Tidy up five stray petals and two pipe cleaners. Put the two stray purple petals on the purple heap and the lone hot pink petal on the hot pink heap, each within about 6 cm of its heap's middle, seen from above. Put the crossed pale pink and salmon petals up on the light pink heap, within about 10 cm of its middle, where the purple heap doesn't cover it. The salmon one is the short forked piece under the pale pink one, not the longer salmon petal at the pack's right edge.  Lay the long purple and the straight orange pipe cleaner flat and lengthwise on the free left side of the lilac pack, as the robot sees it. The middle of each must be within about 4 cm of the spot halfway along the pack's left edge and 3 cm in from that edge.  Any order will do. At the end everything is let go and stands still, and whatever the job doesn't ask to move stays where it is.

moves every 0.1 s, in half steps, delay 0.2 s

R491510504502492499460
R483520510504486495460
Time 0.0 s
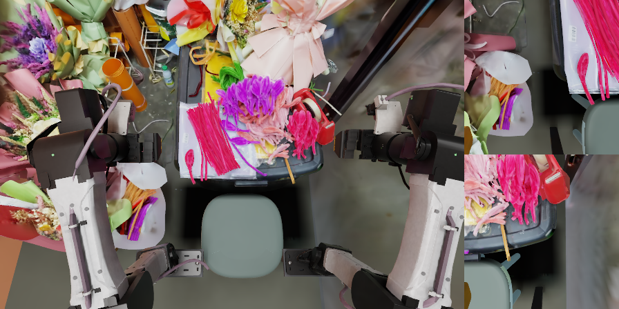C570 R580638308498588548600502501094 L443639306501591542600500498094

R462544516509468490460
R442554521515454485463
R426570520516440480474
R418580524517432476492
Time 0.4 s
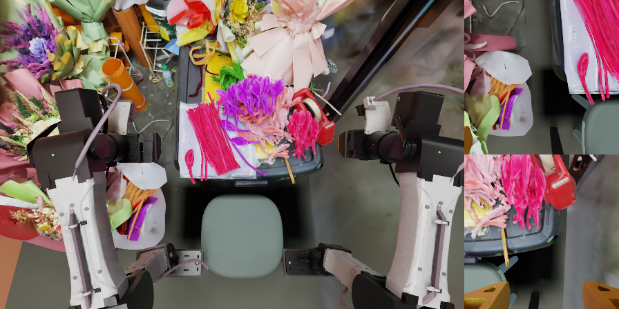C570 R577644312495587550600500510035 L443639306501591542600500498094

R416588524516428473500
R418588524516426473500
R420588525518426472500
R418588526518424472500
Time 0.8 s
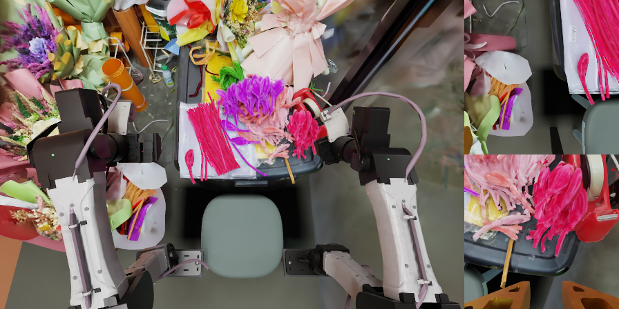C570 R563659318486582555590487542018 L443639306501591542600500498094

R414594525516422473500
R413602527514422473500
R414606525514420473500
R412606523514420473500
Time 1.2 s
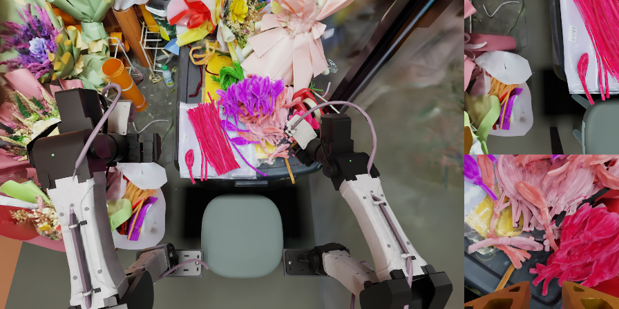C570 R550674325476578558565468569018 L443639306501591542600500498094

R415602521514422473500
R419598521513424475500
R437580515510438480500
R452562509508452486500
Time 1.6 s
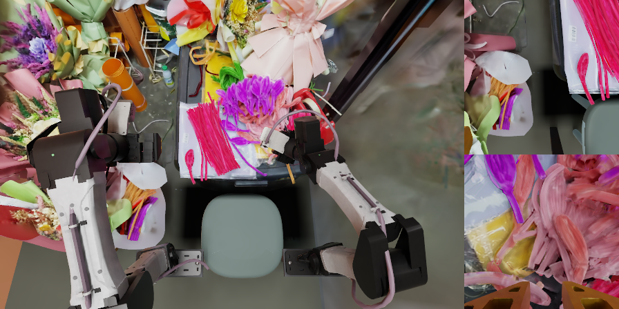C570 R537691332465577554530455584018 L443639306501591542600500498094

R467530505506470493500
R479510502505482497500
R485498500504488501500
R485496502503492503500
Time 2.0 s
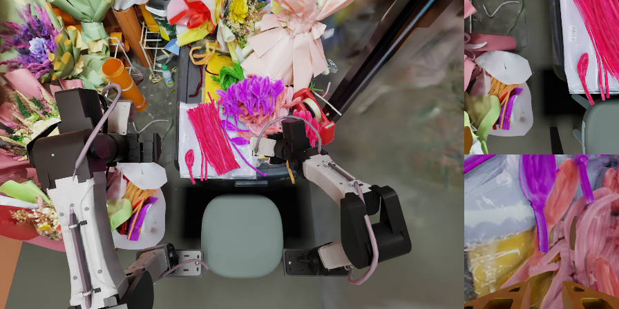C570 R532701333461579548508451587018 L443639306501591542600500498094

R485498500501494502500
R487498501501494502500
R490498499
R493498502
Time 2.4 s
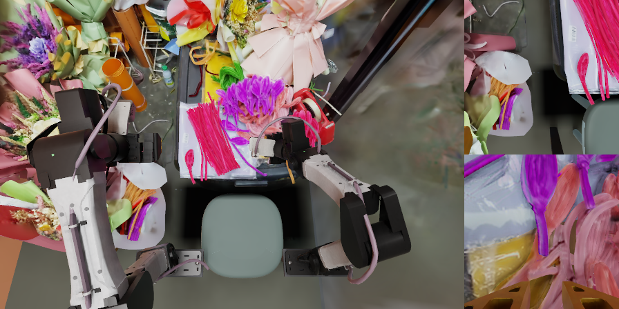C570 R531701333460578548506450587018 L443639306501591542600500498094

R495498503
R497498503
R499496504
R499496504
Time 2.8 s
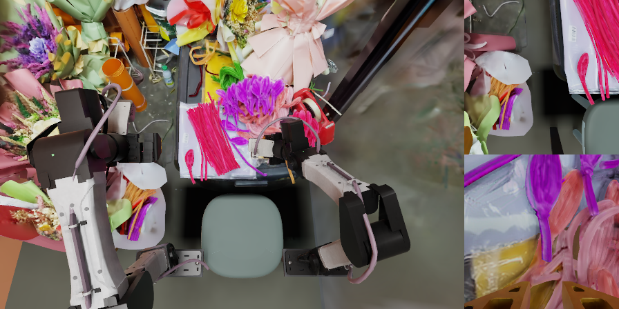C570 R530701333458578547504450587018 L443639306501591542600500498094

R499496504
R499496504
R501496504
R501496504
R501496504
R501496504
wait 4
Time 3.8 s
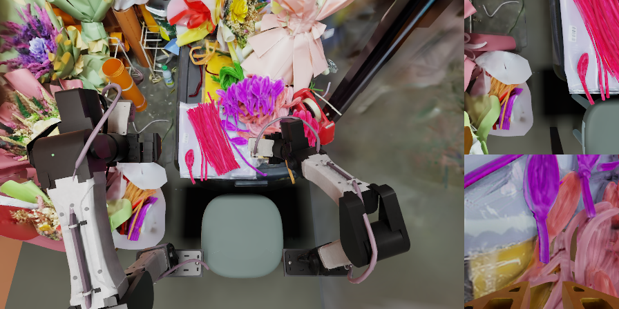C570 R530700334458578547504450586018 L443639306501591542600500498094

R498500499500494500500
R496500501500488500500
R491502502500480500500
R488506499498476499500
R490510499498478499500
R493512502499482502500
